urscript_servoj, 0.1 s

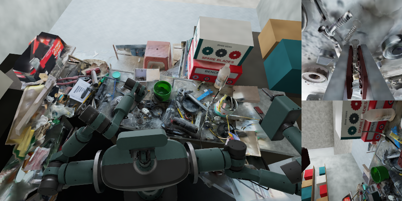R joints 142 31 112 121 117 -77 -51, 179 -490 387, 94 -1 -35, -35 -1 -94, 86. L joints -71 135 75 -77 -17 -65 -76, 415 57 15, 23 24 -94, -74 68 -1, 4. Camera -129 -20 983, 51 -3 -86, -9 -100 -2
servoj([2.4862, 0.5496, 1.9575, 2.1127, 2.0388, -1.3487, -0.8986]) # right
rq_move(0) # right
servoj([-1.2384, 2.3507, 1.3117, -1.3447, -0.2921, -1.1299, -1.3232]) # left
rq_move(244) # left

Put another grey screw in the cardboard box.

servoj([-1.2494, 2.3395, 1.3053, -1.3432, -0.2868, -1.1407, -1.3169]) # left
rq_move(255) # left
